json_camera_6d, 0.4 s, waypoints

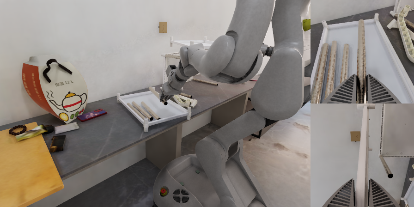R 443 -372 1170, -85 -28 44, -7 90 43, 30. L 45 -23 1031, -29 42 86, 93 -7 35, 21. Camera 503, 0 -92 -39
{"right": {"position": [0.443, -0.372, 1.170], "rotation": [0.516, -0.335, 0.788, -0.073, 0.900, 0.430], "gripper": 0.030}, "left": {"position": [0.045, -0.023, 1.031], "rotation": [-0.207, -0.905, 0.371, 0.934, -0.071, 0.350], "gripper": 0.021}}

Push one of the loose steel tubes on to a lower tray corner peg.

{"right": {"position": [0.443, -0.372, 1.170], "rotation": [0.515, -0.335, 0.789, -0.073, 0.900, 0.430], "gripper": 0.000}, "left": {"position": [0.036, -0.092, 1.047], "rotation": [0.342, -0.869, 0.358, 0.902, 0.410, 0.132], "gripper": 0.013}}
